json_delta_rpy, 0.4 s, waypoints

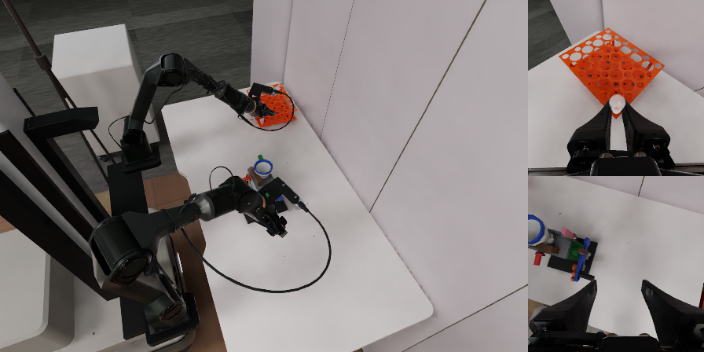R 320 -207 199, 41 13 -90, 29 -96 0, 72. L 498 353 90, 52 49 -70, 69 -72 1, 16. Camera 134 -627 959, 22 58 -78, 93 -36 0

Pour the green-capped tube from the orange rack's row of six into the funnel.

{"right": {"position": {"x": 0.0, "y": 0.0, "z": -0.1}, "rotation": {"roll": 0.0, "pitch": 0.1, "yaw": 0.0}, "grip": 0.74}, "left": {"position": {"x": -3.7, "y": -0.7, "z": -9.8}, "rotation": {"roll": 0.4, "pitch": 1.0, "yaw": 0.1}, "grip": 0.00}}
